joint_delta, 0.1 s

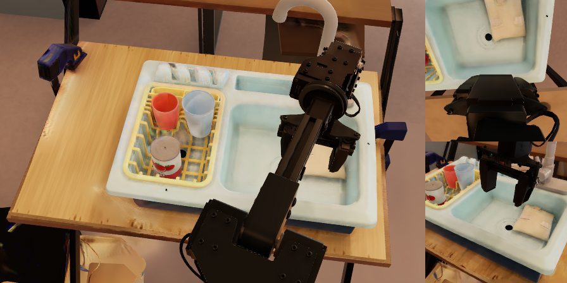R joints -18 -7 12 1 91 -11, 243 -78 161, -13 6 -99, -15 -99 -5, 52. Camera -160 5 744, 57 7 -82, 12 -99 0

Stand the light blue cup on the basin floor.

R522508494505494509478
